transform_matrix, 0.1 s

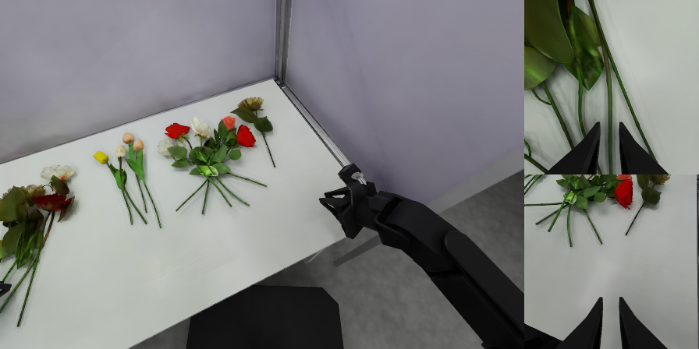R 433 -116 131, 53 56 -64, 72 -69 0, 16. L 242 589 41, 35 -8 -93, -22 -97 0, 18. Base. Camera 220 26 607, 50 1 -87, 3 -100 1
right matrix: 0.443 0.724 0.528 0.433 0.460 -0.690 0.559 -0.116 0.769 -0.005 -0.639 0.131; gripper: 0.016
left matrix: 0.910 -0.224 0.350 0.242 -0.208 -0.975 -0.084 0.589 0.360 0.004 -0.933 0.041; gripper: 0.018
base: 0.000 0.000 0.000

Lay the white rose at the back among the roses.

left matrix: 0.910 -0.229 0.345 0.241 -0.213 -0.973 -0.083 0.589 0.355 0.002 -0.935 0.040; gripper: 0.020
base: 0.000 0.000 -0.001
